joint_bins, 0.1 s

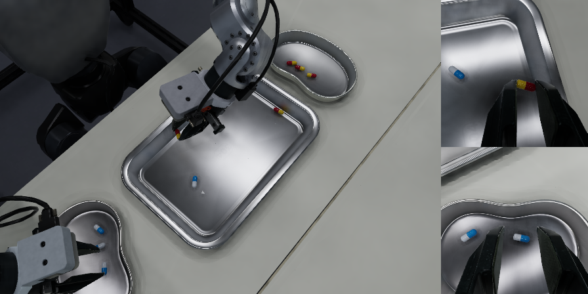R joints -28 -66 15 12 25 25 65, 300 -225 45, 36 59 -72, 85 -53 -2, 29. L joints -71 39 -60 11 -27 30 -71, 255 -4 51, -28 -58 -76, -95 28 14, 16. Camera 483 -172 549, -29 33 -90, 77 64 -1

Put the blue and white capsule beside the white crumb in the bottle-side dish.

129 129 128 116 130 140 120 94 133 138 132 124 125 130 132 28
